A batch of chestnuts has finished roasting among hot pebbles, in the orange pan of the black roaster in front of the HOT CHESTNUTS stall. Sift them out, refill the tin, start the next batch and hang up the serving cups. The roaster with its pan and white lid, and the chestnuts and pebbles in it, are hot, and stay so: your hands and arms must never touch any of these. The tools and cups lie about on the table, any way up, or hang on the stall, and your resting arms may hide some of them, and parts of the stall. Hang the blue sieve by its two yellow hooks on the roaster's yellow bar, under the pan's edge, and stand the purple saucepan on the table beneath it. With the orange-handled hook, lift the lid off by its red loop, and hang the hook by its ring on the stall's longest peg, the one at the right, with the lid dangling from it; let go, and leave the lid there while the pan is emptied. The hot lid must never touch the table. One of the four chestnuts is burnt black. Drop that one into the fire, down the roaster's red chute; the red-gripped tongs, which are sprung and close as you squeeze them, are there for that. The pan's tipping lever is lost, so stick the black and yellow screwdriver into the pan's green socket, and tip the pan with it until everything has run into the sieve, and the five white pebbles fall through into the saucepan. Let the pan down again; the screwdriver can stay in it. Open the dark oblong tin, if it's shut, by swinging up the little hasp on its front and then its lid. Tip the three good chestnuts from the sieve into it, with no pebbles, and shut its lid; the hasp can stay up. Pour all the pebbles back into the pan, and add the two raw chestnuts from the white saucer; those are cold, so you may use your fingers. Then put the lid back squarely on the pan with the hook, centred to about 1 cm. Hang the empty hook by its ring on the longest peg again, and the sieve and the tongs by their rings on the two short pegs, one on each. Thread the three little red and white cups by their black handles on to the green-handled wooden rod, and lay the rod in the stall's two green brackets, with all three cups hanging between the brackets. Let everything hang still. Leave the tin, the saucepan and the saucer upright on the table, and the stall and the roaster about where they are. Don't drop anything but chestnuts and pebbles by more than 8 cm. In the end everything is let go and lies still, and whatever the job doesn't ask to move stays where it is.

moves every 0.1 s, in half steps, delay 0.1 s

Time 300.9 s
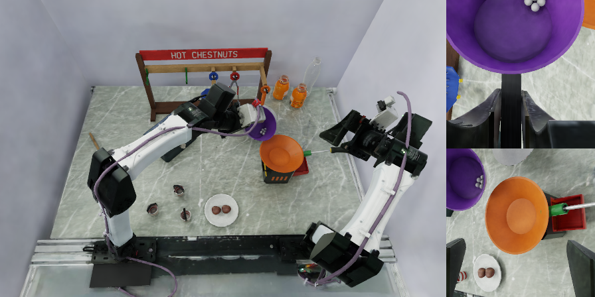C558 R584659361466556576583556496088 L520677384563564543527534410016

L505482494534490535490
L501484496535490536490
L503482497536490534490
L504478498538490536490
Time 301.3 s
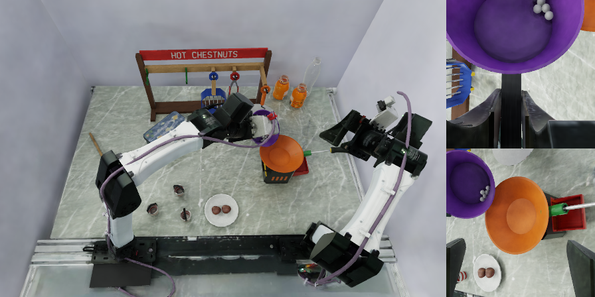C558 R584659361466556576583556496088 L525676379553568551521548415016

L505476497538490536490
L507474498538492533490
L505474497538492533490
L504474495536492532490
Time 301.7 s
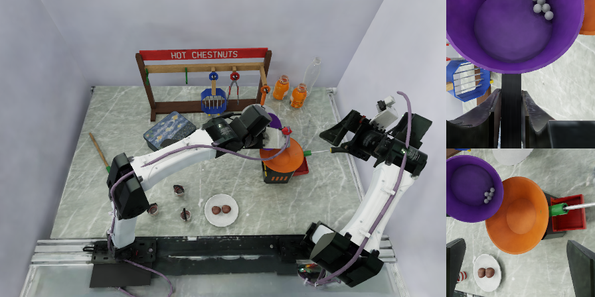C558 R584659361466556576583556496088 L530676375543567560512562422016

L505474497536490529490
L504476498534490527490
L501478498534490527490
L498480499533490526490
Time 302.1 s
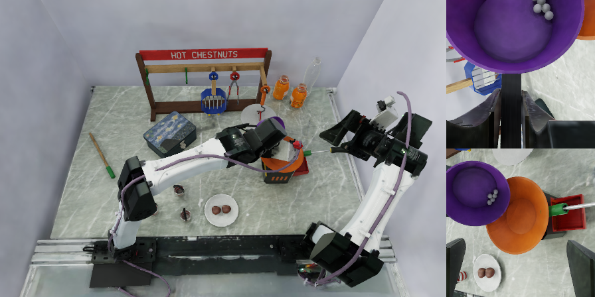C558 R584659361466556576583556496088 L534676372536564568502572431016

L498478499533490526490
L500478497533490526490
L500476497533490526490
L498478496533490526490
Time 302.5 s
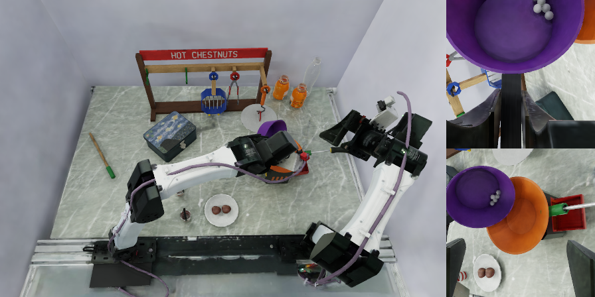C558 R584659361466556576583556496088 L537677369529560574493579439016

L497478495534490527490
L498476493534490527490
L500474494534490527490
L500474494534490527490
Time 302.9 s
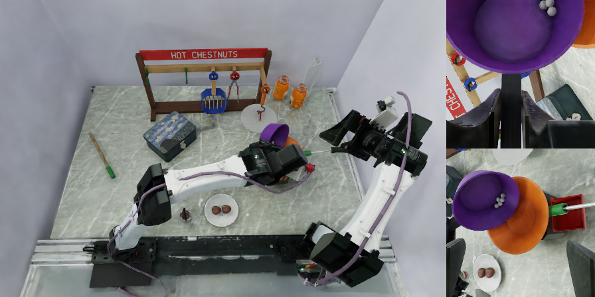C558 R584659361466556576583556496088 L541678366523555580484583447016

L498472493534488527490
L495472493534488527490
L497470492534490527490
L495472490536490529490
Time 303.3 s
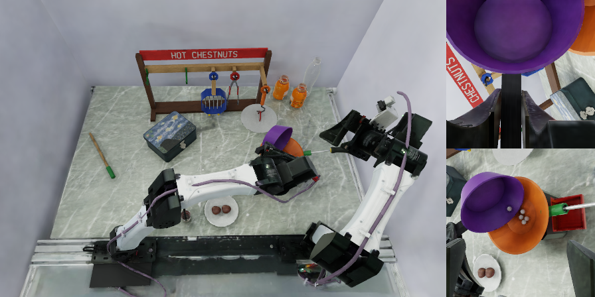C558 R584659361466556576583556496088 L544679364518549585475586456016

L495470490536490529490
L497468492536490526490
L497468492534490525490
L494468495531490519490
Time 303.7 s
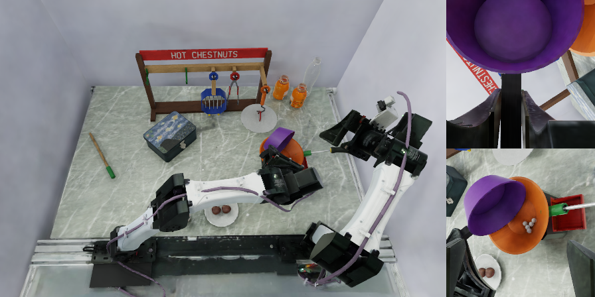C558 R584659361466556576583556496088 L547680361513541590463586466016

L494470495527490515490
L495474496524490513490
L497476495522490511490
L495478493521492510490
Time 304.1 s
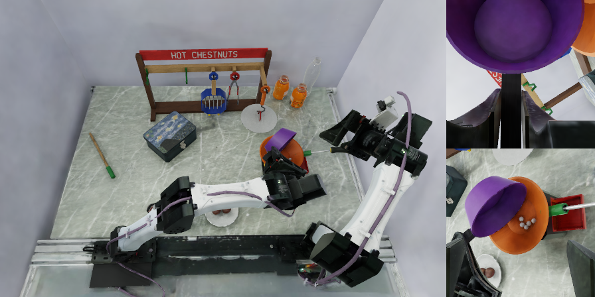C558 R584659361466556576583556496088 L549680360511537592459586471016

L490478494519492509490
L487478497518492507490
L486478498516490506490
L483480501516490506490
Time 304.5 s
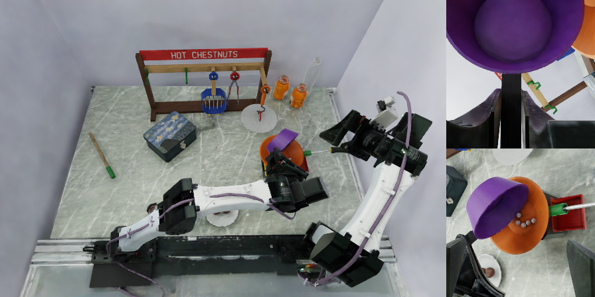C558 R584659361466556576583556496088 L550680359511535593457586473016

L483480501514490505490
L483478501514490505490
L484480500513492503490
L487484499510492504490
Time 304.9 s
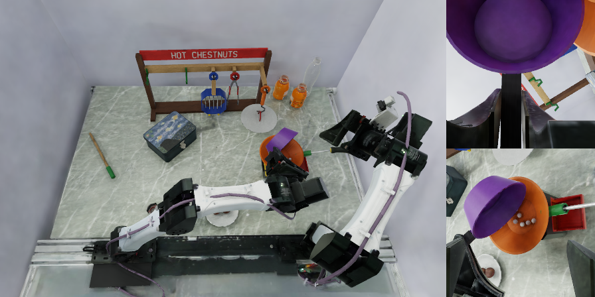C558 R584659361466556576583556496088 L549679359510533594456586475016

L490488499507494504490
L493492499506496502490
L494496500
hold
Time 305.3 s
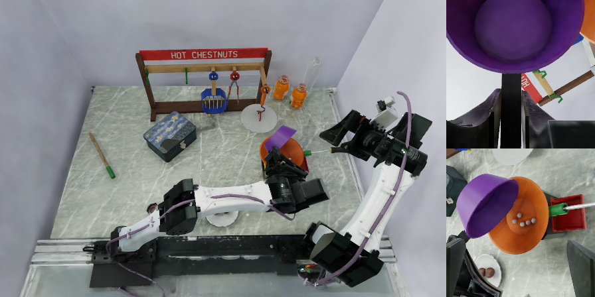C558 R584659361466556576583556496088 L548678359507529596456587477016

hold
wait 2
L497504503488502495490
L493504505482504490490
L486492509475504483490
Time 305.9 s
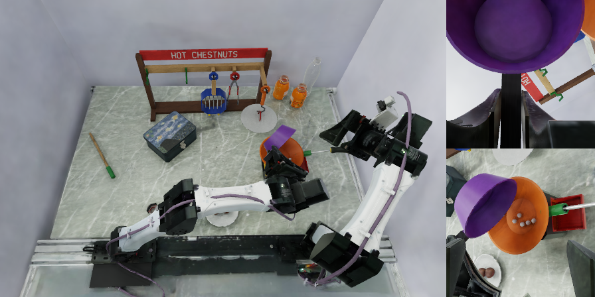C558 R584659361466556576583556496088 L548678359506529596456587477016

L485478514470506474490
L475456526469502468490
L465434541471498464490
L455430561475494465490
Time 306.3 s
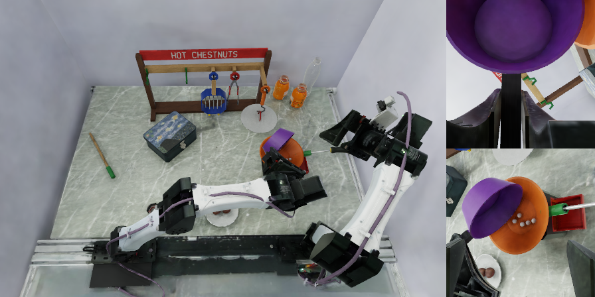C558 R584659361466556576583556496088 L547679360508538592458585469016

L450438576478490467490
L451454577480490474490
L454474577477492477490
L457492574474494478490
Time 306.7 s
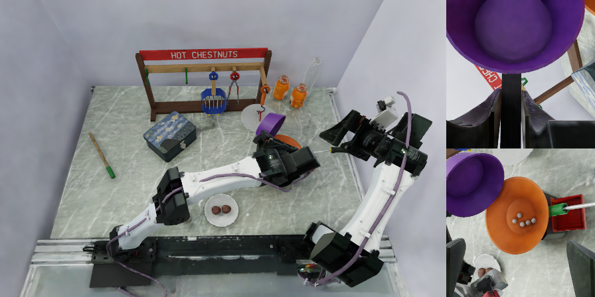C558 R584659361466556576583556496088 L539672372506544590470587460016

L474506549478498483490
R500502500 L474522541470502482490
R501502498 L478534537465504480490
R491512495495496496466 L473554534453504475490
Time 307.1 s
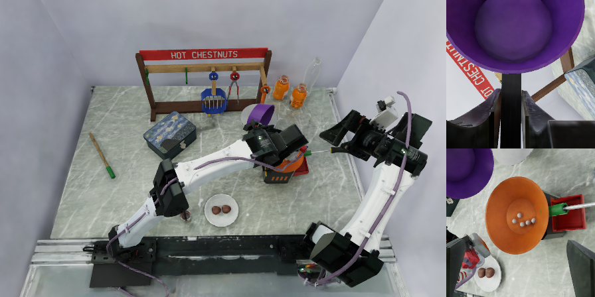C558 R584659361466556576583556496088 L533674382504552586475583451016

R479520490494492492466 L464568532446504474490
R481520491494494492475 L473554519456502478490
R468530485491488489500 L476558497453506478490
R462536480488486487500 L480556477450508475490
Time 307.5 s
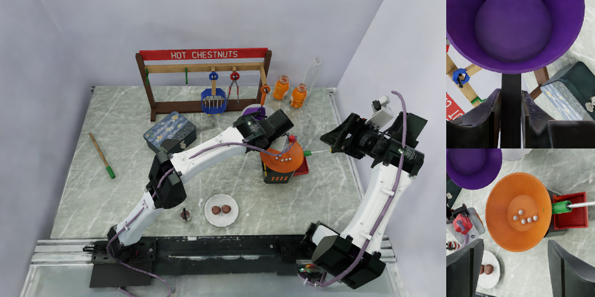C558 R581660360465557574584555498054 L527683390505567574481574435016

R447548475483482483500 L476558466444510470490
R444554473480482480500 L472544465442508463490
R443560469479480479500 L469516475450506459490
R441560467479482479500 L472494481459504456490
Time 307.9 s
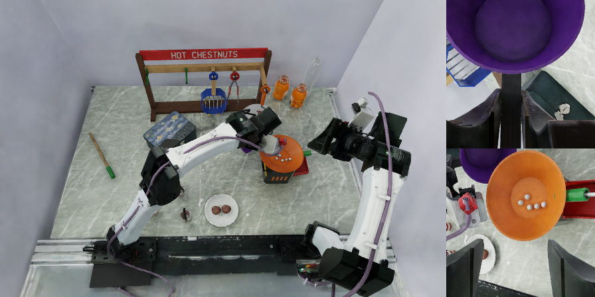C558 R571665357460564566587548506054 L521695387510582556483557420016

R451556471480486483500 L485482481469504460490
R450556469482486481500 L500478484473508458490
R450554469482484479500 L512476489476510458490
R451550471483484480500 L515478492477512459490
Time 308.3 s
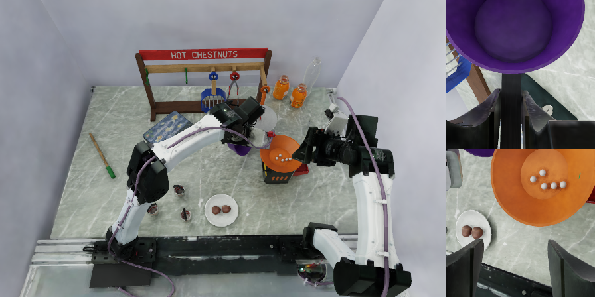C558 R560673352457572554590542515054 L515696387519588545490547412016

R448548471484482478500 L507480501477514456490
R451550471486484477500 L502478507478516452490
R456546475487484478500 L503476508480516453490
R453548478487482475500 L501482511478518449490
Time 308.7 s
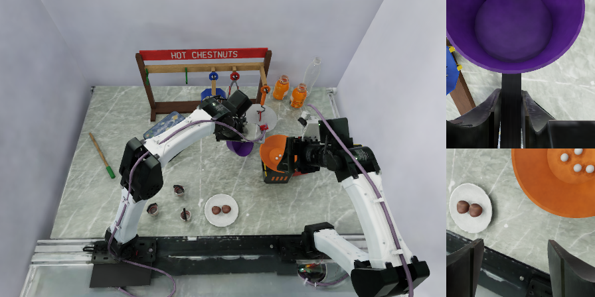C558 R549679346456580542590535527054 L511698389529589535494538408016

R449548482488480474500 L505492510476520445490
R461540487491486476500 L510492498478520452490
R466536494494488479500 L509500492475522449490
R473530503499492480500 L515500489475524444490
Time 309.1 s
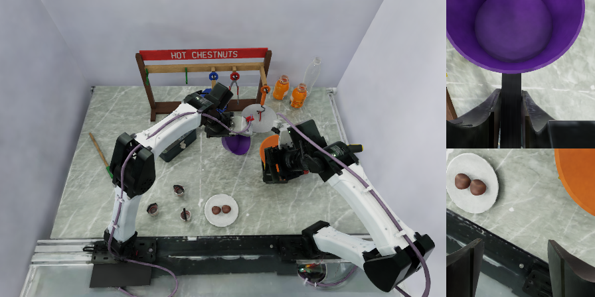C558 R540685341459586529588529539054 L506702392542587525498528404016

R461538506497488476500 L515512476469528438490
R446544504495480475500 L511514472467528434490
R438550504495478472500 L516504466470528434490
R434546509498478475500 L526496461474530432490
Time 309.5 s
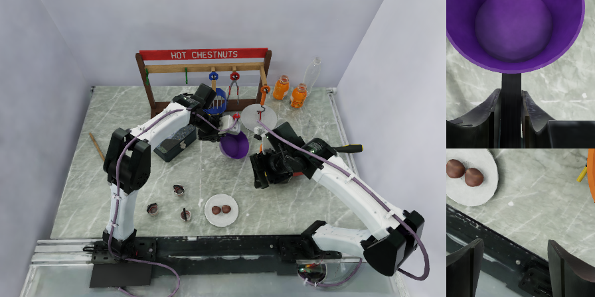C558 R533693338467592520586521547054 L502710392557582510497514401016

R440534511501482480500 L531486461479528439490
R438534510500482482500 L530486457482526442490
R438538507500482482500 L521492455482524445490
R436540503497480482500 L515498452479520448490
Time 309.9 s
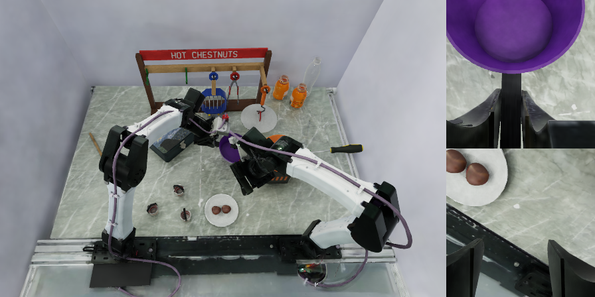C558 R523701337476597511581514557054 L501714389570571499492506400016

R435544496496478480500 L513494458481518452490
R434542493496478480500 L515488465486514456490
R433540492496476483500 L515488468486514458490
R438536491498478485500 L516494469488512463490
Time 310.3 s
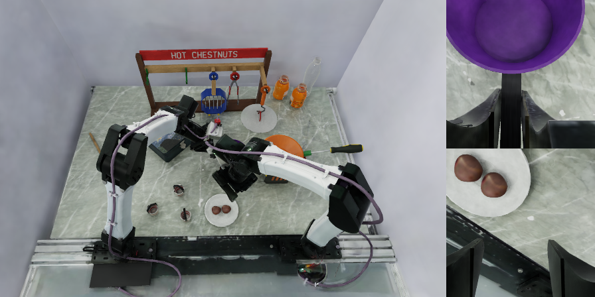C558 R513710334485599502575510566054 L499718385577563492489501401016

R450530494498482487500 L517494475489510467490
R459522496499484489500 L517498478489510470490
R473512498501488493500 L516494479490510472490
R487504499502492494500 L514500481488508474490
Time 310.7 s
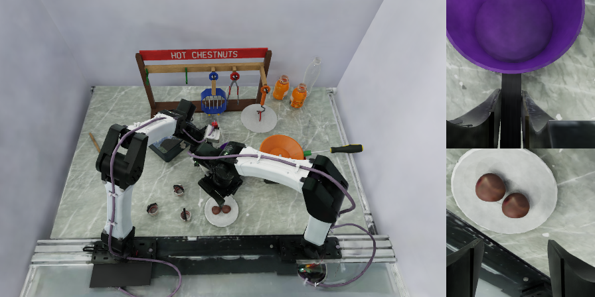C558 R505715332491600498569508572054 L499720384579560490487501401016

R499498502502494494500 L514506481487508475490
R502496504504496495500 L513508479487508475490
R502496504502496494500 L513508476486508477490
R504498501502496494500 L510510474486506480490
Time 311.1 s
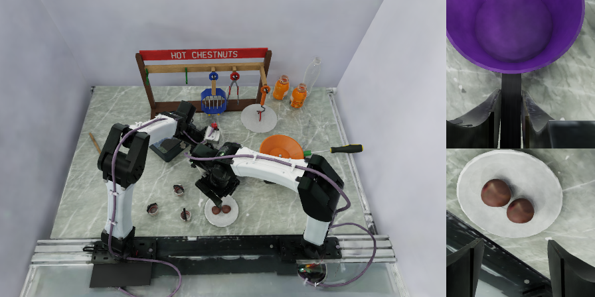C558 R503716332491600498568508573054 L500722384581558490486502401016

R504498501502496494500 L507514474485506481490
R506500500 L505518473483506483490
R507500501 L504518471482504484490
R504500501 L501516472482504487490
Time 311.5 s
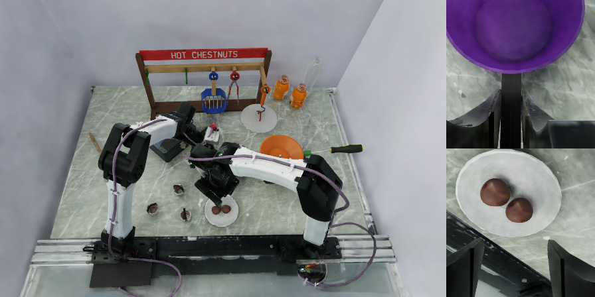C558 R503716332492600498567506574054 L501723384582556489485502401016

L501514472484504488490
L500514473482504490490
L500514473482504490490
L500514473482504490490
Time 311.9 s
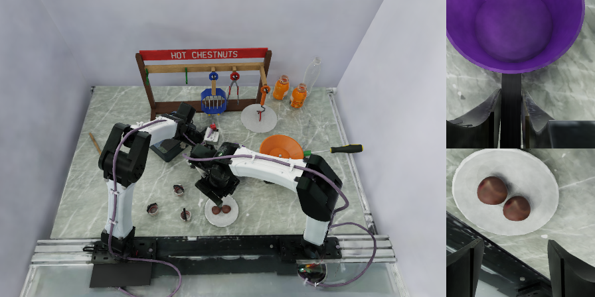C558 R504716332494600499567505574054 L501723384583555489485502401016

L500512473484504491490
L498506477487502494490
L500500484493502496490
L502496491
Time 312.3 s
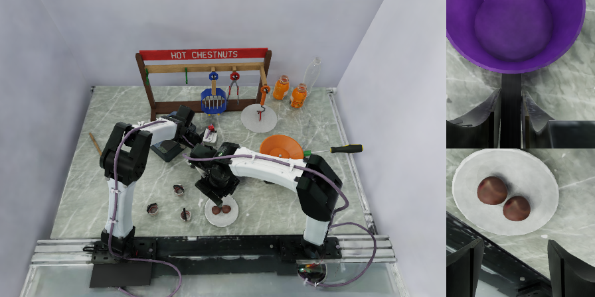C558 R504716332494600499567505574054 L501725381585551485484497401016

L501496496
L501496496
L501496496
L501496496
L501496498
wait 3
